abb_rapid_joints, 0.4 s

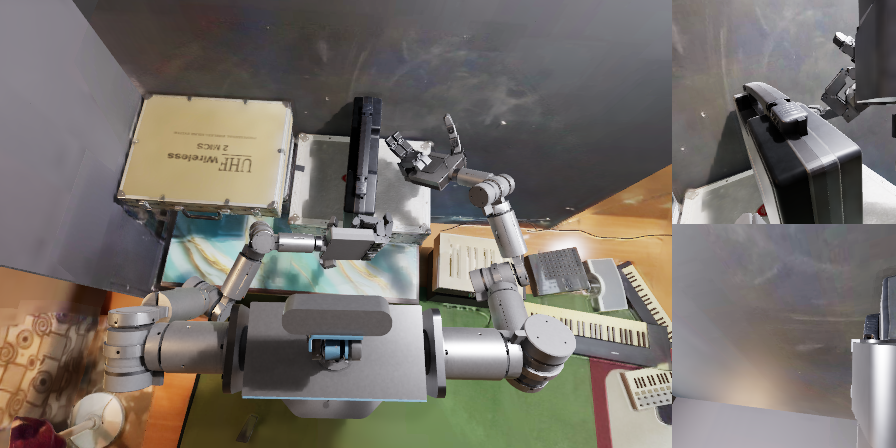R joints 151 -84 59 57 56 -62 -25, 652 -264 509, 59 39 71, 14 -91 38, 162, tips -101 3 163, -212 -170 119, -192 -196 119, -51 -80 43, -35 -101 42. L joints -106 -104 -62 92 -56 -68 -44, 376 -45 447, 95 6 -30, 18 -90 39, 120, tips -106 25 157, -170 155 139, -147 176 141, -47 84 41, -28 104 41. Camera -13 3 1482, 34 0 -94, 2 -100 1
T_ROB_R: MoveAbsJ [150.6,-84.1,58.8,57.4,56.1,-62.5,-24.6], vmax, fine, tool0;
T_ROB_R: g_MoveTo 162.0;
T_ROB_R: Set_thumb [-100.6,2.6,163.0];
T_ROB_R: Set_index [-212.1,-170.0,119.3];
T_ROB_R: Set_middle [-191.5,-196.3,119.3];
T_ROB_R: Set_ring [-50.8,-79.7,43.5];
T_ROB_R: Set_little [-34.6,-101.2,41.6];
T_ROB_L: MoveAbsJ [-106.0,-104.0,-61.9,91.9,-55.7,-67.8,-43.6], vmax, fine, tool0;
T_ROB_L: g_MoveTo 119.8;
T_ROB_L: Set_thumb [-106.2,25.4,156.7];
T_ROB_L: Set_index [-170.3,154.6,139.5];
T_ROB_L: Set_middle [-147.1,176.1,141.0];
T_ROB_L: Set_ring [-46.6,83.6,41.0];
T_ROB_L: Set_little [-28.4,103.5,41.1];

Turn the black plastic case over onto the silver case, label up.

T_ROB_R: MoveAbsJ [151.0,-84.7,58.8,55.0,56.8,-60.9,-27.1], vmax, fine, tool0;
T_ROB_R: g_MoveTo 161.7;
T_ROB_R: Set_middle [-191.5,-196.3,119.4];
T_ROB_R: Set_ring [-50.9,-79.7,43.1];
T_ROB_R: Set_little [-34.8,-101.3,41.2];
T_ROB_L: MoveAbsJ [-106.9,-103.5,-60.3,90.8,-55.9,-65.5,-45.3], vmax, fine, tool0;
T_ROB_L: g_MoveTo 118.2;
T_ROB_L: Set_thumb [-106.2,24.6,157.0];
T_ROB_L: Set_ring [-46.9,83.8,40.3];
T_ROB_L: Set_little [-28.7,103.7,40.2];
